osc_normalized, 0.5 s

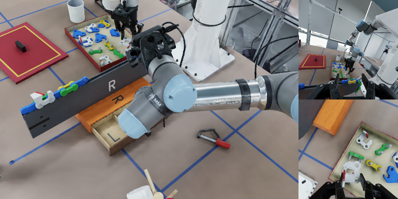R 239 -243 70, 8 6 -100, 42 -91 -2, 52. L 453 95 365, -41 -88 -23, -89 33 32, 69. Camera 936 621 904, -47 -46 -75, -75 66 7

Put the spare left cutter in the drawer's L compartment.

[0.211, 0.368, 0.264, 0.344, -0.115, 0.142, 0.73, 0.000, 0.000, 0.000, 0.000, 0.000, 0.000, -0.58]
